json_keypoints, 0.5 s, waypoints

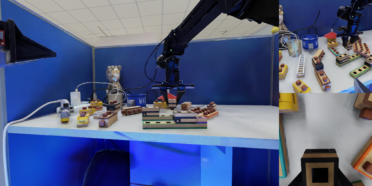R 505 -160 53, 24 -5 -97, -22 -98 0, 31. L 217 190 193, 85 -53 1, -53 -85 0, 88. Camera -54 -23 124, 100 1 -4, 1 -100 -1
{"right": {"points": [476.7, -153.9, 169.6, 510.7, -135.4, 53.2, 499.4, -185.6, 53.2]}, "left": {"points": [115.8, 254.1, 192.0, 188.5, 144.5, 192.5, 246.1, 235.7, 193.0]}}

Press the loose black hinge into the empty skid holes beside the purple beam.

{"right": {"points": [468.9, -156.8, 186.8, 493.0, -138.8, 69.1, 494.9, -176.5, 69.8]}, "left": {"points": [115.8, 254.1, 192.0, 188.5, 144.5, 192.6, 246.1, 235.7, 193.1]}}
